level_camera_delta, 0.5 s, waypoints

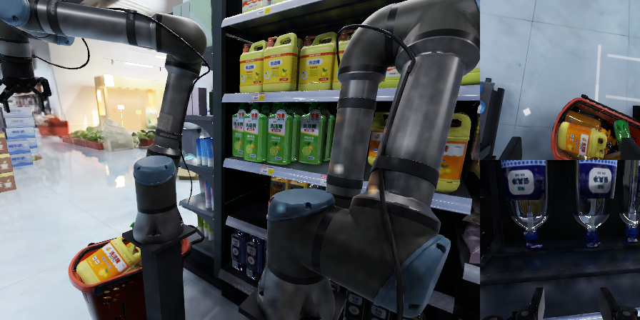R 459 318 672, 48 -8 87, -87 0 48, 54. L -713 8 817, -24 93 28, 53 -12 84, 88. Camera 538, 0 21 98, 100 0 0

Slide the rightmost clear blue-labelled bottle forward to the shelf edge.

R507534509499497500501 L500500500500500500500
